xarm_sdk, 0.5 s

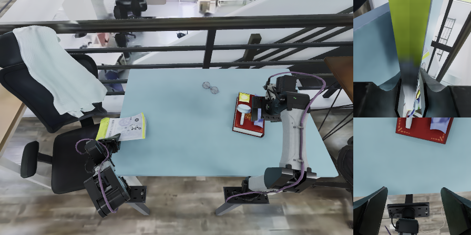R 271 -341 276, 47 -3 -88, -6 -100 0, 82. L 279 362 78, 91 3 -42, 42 7 91, 20. Camera -181 30 974, 55 1 -84, 1 -100 -1
right.set_servo_cartesian([271.2, -341.3, 275.9, -179.9, -28.1, -3.7])
right.set_gripper_position(800)
left.set_servo_cartesian([279.2, 361.6, 78.3, 115.0, 2.9, 93.4])
left.set_gripper_position(191)

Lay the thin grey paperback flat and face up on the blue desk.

right.set_servo_cartesian([271.0, -341.3, 275.8, -180.0, -28.1, -3.7])
right.set_gripper_position(807)
left.set_servo_cartesian([333.6, 302.4, 111.9, 106.9, 0.5, 91.7])
left.set_gripper_position(0)
